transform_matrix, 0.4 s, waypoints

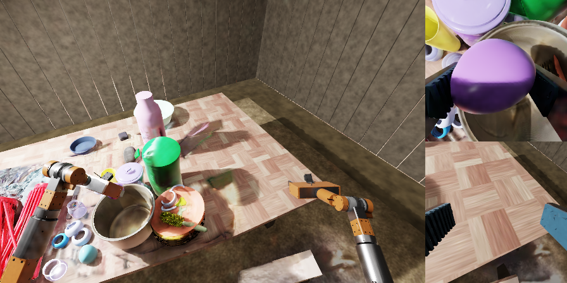R 599 -392 130, 74 0 -68, 2 -100 3, 88. L 510 395 200, 38 -12 -92, -32 -95 -1, 59. Base. Camera 58 2 885, 73 0 -68, 1 -100 0
right matrix: 0.675 0.019 0.738 0.599 0.034 -0.999 -0.005 -0.392 0.737 0.028 -0.675 0.130; gripper: 0.088
left matrix: 0.867 -0.323 0.380 0.510 -0.301 -0.946 -0.117 0.395 0.397 -0.013 -0.918 0.200; gripper: 0.059
base: 0.000 0.000 0.000

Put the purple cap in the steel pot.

left matrix: 0.867 -0.323 0.380 0.503 -0.301 -0.946 -0.117 0.335 0.397 -0.013 -0.918 0.110; gripper: 0.048
